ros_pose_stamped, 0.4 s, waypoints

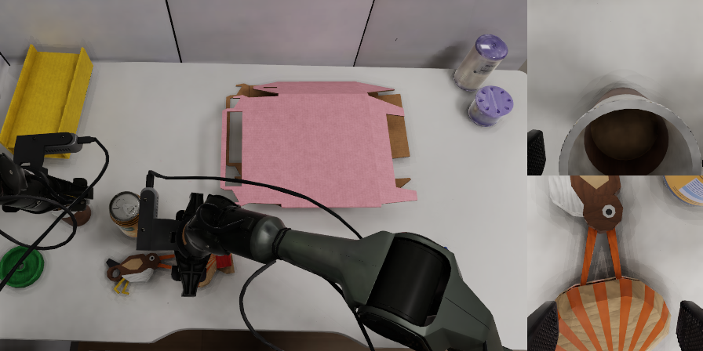R 215 137 74, 9 33 -94, 100 -1 9, 64. L 305 362 90, 26 0 -97, 3 -100 0, 86. Camera 10 5 863, 40 -1 -91, 0 -100 1
right_pose: {position: {x: 0.2148, y: 0.1365, z: 0.0740}, orientation: {x: -0.694, y: -0.699, z: -0.148, w: 0.086}}
right_gripper: {position: 0.0643}
left_pose: {position: {x: 0.3049, y: 0.3625, z: 0.0901}, orientation: {x: -0.991, y: -0.014, z: -0.130, w: 0.001}}
left_gripper: {position: 0.0861}

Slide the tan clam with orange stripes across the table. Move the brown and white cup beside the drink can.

right_pose: {position: {x: 0.2209, y: 0.0705, z: 0.0857}, orientation: {x: -0.657, y: -0.753, z: 0.000, w: 0.000}}
right_gripper: {position: 0.0632}
left_pose: {position: {x: 0.3048, y: 0.3624, z: 0.0901}, orientation: {x: -0.991, y: -0.014, z: -0.129, w: 0.001}}
left_gripper: {position: 0.0851}
